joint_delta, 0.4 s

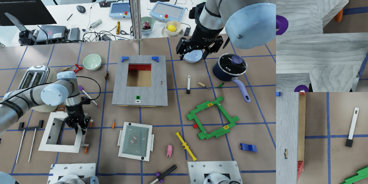R joints 90 -87 84 -91 -90 1, 527 -233 353, 4 1 -100, -1 -100 -1, 88. L joints -80 -100 -119 -95 97 13, 279 319 95, -70 1 -71, -6 -100 5, 33. Camera 182 -28 795, 41 4 -91, -2 -100 -6

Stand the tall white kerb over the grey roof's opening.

L500540535426500500467
